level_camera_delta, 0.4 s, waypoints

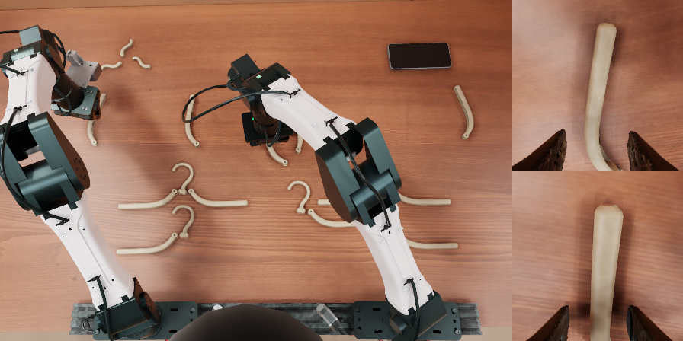R 0 917 376, 0 100 0, 99 0 15, 38. L -411 891 437, 1 100 8, 98 0 -19, 39. Camera 930, -3 95 31, 100 3 0

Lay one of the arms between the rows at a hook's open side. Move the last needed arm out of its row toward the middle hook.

R500500500500500500501 L499508504500510499499
